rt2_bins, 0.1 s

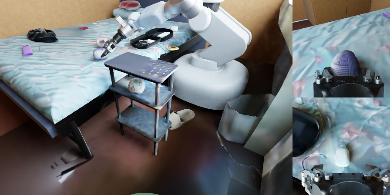R 350 -360 149, 37 17 -91, 41 -91 0, 103. L 411 598 58, 43 69 -57, 85 -53 -1, 68. Camera -347 1148 407, 47 -63 -61, -81 -59 -2

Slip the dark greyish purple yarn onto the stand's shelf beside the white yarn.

0 128 128 128 128 128 128 0 128 128 128 128 128 128 109
